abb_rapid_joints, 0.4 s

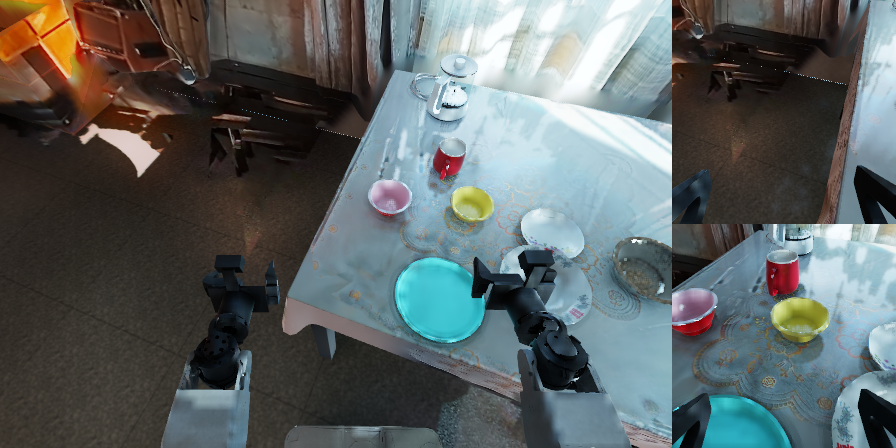R joints 30 -3 -3 126 -4 -27 1, 448 -250 163, 94 0 -35, 0 -100 0, 89. L joints -31 4 3 -125 5 26 0, 446 253 144, 93 1 -37, 1 -100 0, 89. Torso joints -272. Base. Head 0 57. Camera 154 58 763, 54 3 -84, 1 -100 -2
T_ROB_R: MoveAbsJ [30.4,-3.2,-3.4,126.4,-3.7,-26.8,1.1], vmax, fine, tool0;
T_ROB_R: g_MoveTo 89.1;
T_ROB_L: MoveAbsJ [-30.9,4.0,3.2,-124.7,4.8,25.6,-0.2], vmax, fine, tool0;
T_ROB_L: g_MoveTo 89.0;
Set_torso [-272.3];
Set_base [0.0,0.0,0.0];
Set_head [0.0,57.2];

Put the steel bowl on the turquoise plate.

T_ROB_R: g_MoveTo 88.9;
T_ROB_L: g_MoveTo 89.7;
Set_base [19.1,-3.5,1.7];
